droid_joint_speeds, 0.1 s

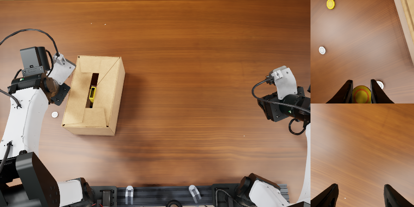R joints -25 69 55 -54 -21 -42, 269 -307 178, 46 18 -87, 35 -94 -1, 49. L joints 13 88 60 -39 -8 44, 335 347 126, 34 20 -92, -45 -82 -35, 21. Camera 32 32 908, 30 -1 -95, -2 -100 0

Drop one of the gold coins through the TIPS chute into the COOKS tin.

[0.00, 0.00, 0.00, 0.00, 0.00, 0.00, 0.46, -0.69, 0.13, 0.54, -0.88, -0.77, 0.51, 0.90]
